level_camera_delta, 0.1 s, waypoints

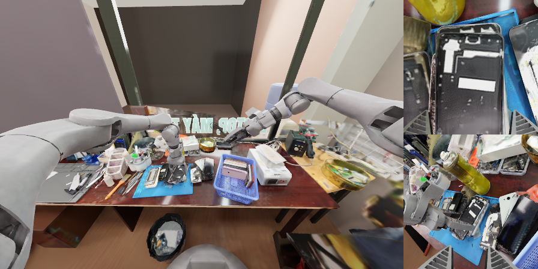R 149 354 527, -74 67 12, 66 66 35, 36. L -161 618 532, 0 100 7, 98 2 -18, 88. Base. Camera 667, 0 51 86, 100 1 0

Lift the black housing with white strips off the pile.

R500500500500500500501 L500502500501501500498 B499500499
